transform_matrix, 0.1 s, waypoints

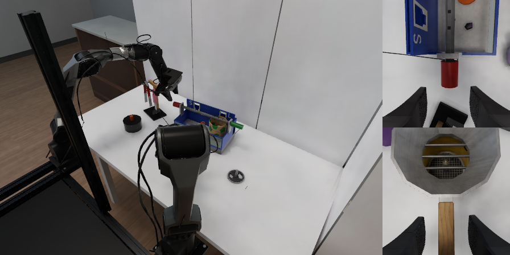R 215 -118 99, 42 24 -88, 50 -86 0, 45. L 445 121 184, 23 -22 -95, -97 -13 -20, 45. Camera -252 -534 764, 61 48 -63, 62 -78 0
right matrix: 0.757 0.505 0.415 0.215 0.442 -0.863 0.244 -0.118 0.482 -0.001 -0.876 0.099; gripper: 0.045
left matrix: 0.080 -0.971 0.227 0.445 -0.966 -0.131 -0.223 0.121 0.246 -0.202 -0.948 0.184; gripper: 0.045

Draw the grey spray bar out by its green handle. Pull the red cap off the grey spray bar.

right matrix: 0.761 0.503 0.410 0.211 0.442 -0.865 0.239 -0.122 0.475 0.000 -0.880 0.111; gripper: 0.046
left matrix: 0.089 -0.968 0.236 0.445 -0.967 -0.141 -0.211 0.122 0.238 -0.209 -0.948 0.185; gripper: 0.046
